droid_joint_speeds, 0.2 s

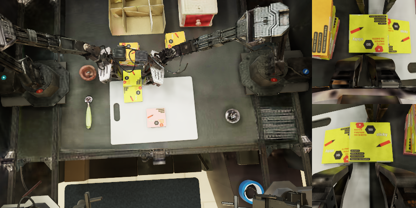R joints -7 24 20 62 18 -58, -3 48 24, -21 60 -77, 97 2 -25, 40. L joints 16 -2 57 -70 22 75, 17 150 21, -22 -51 -83, -96 -1 27, 4. Camera -312 13 1002, 20 -1 -98, -5 -100 0

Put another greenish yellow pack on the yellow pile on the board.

[0.00, 0.00, -0.01, -0.04, 0.00, 0.04, 0.31, -0.02, 0.01, -0.02, 0.00, -0.01, -0.02, 0.94]
